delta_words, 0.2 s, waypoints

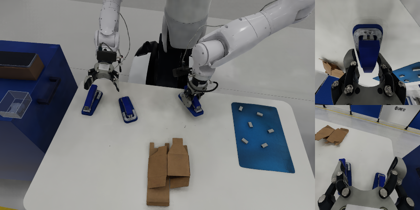R -197 588 495, 2 23 -97, -98 -17 -6, 116. L 163 679 517, -9 99 -9, 89 12 44, 52. Camera 729, 2 81 59, 100 -3 0

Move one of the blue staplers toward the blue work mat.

L right 21 up 2 near 3 tipaway 1 ccw 17 tipleft 2 close 12
